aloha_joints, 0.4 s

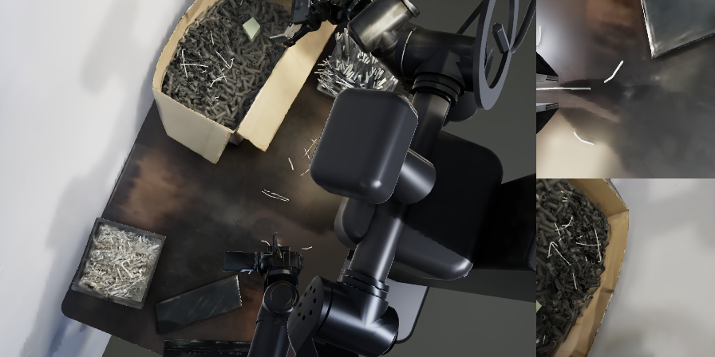R joints 22 -8 -24 -153 13 72 51, 355 -325 266, 79 23 -58, 26 -97 -2, 107. L joints -19 65 -89 -132 116 -11 67, 128 184 34, 0 -1 -100, 35 -94 1, 21. Camera 151 194 1356, 6 -15 -99, -93 -38 0
[-0.337, 1.131, -1.547, -2.299, 2.017, -0.198, 1.177, 0.19, 0.388, -0.144, -0.414, -2.670, 0.231, 1.265, 0.884, 1.00]

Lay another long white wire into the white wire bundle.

[-0.327, 1.128, -1.546, -2.287, 2.016, -0.217, 1.176, 0.20, 0.388, -0.144, -0.414, -2.670, 0.231, 1.265, 0.884, 1.00]
